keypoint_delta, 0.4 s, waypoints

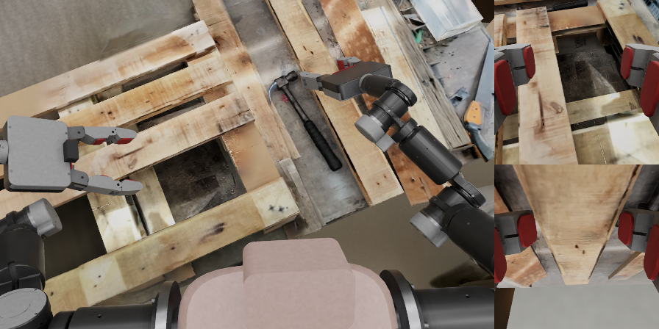R 211 1156 661, -25 78 58, -93 -3 -37, 88. L -269 970 321, 75 64 14, 17 2 -99, 106. Camera 1213, -1 95 31, 100 1 0

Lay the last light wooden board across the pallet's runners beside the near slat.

R487377487446497483540500513
